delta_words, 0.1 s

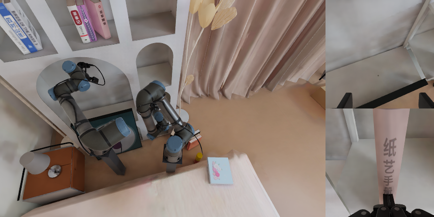R -112 1354 968, -25 58 78, 95 0 30, 0. L -560 926 903, 3 89 46, 100 0 -7, 88. Camera 2142, 0 82 57, 100 0 0

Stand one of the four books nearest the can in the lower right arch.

R left 5 up 1 away 16 tipaway 1 cw 1 close 1
